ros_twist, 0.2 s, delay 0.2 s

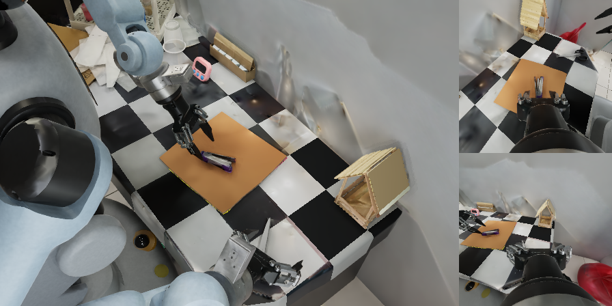R 300 -341 128, 78 21 -59, 27 -96 2, 104. L 355 0 55, 26 -43 -87, -85 -53 0, 67. Camera -29 -609 930, 38 50 -78, 81 -59 1

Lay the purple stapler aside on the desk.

right_twist: {linear: {x: 0.000, y: 0.000, z: 0.000}, angular: {x: 0.00, y: 0.00, z: 0.00}}
right_gripper: {position: 0.104}
left_twist: {linear: {x: 0.006, y: -0.010, z: -0.069}, angular: {x: -0.01, y: -0.01, z: 0.00}}
left_gripper: {position: 0.062}
